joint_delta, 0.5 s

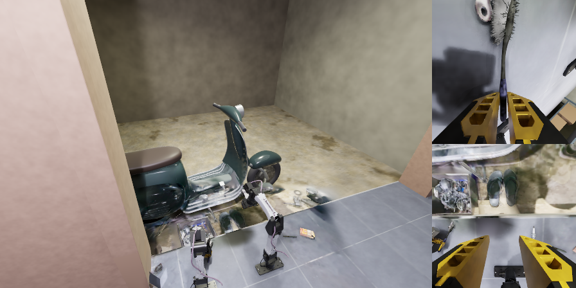R joints 6 92 106 -83 2 6, 336 -222 448, 36 0 -93, -1 -100 0, 46. L joints -10 98 52 -59 28 17, 199 141 205, -30 -41 -86, -31 -81 50, 10. Camera -652 376 1635, 83 -28 -49, -32 -95 0

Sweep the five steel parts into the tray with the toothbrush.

R500500500500500500501 L627666704361373825490
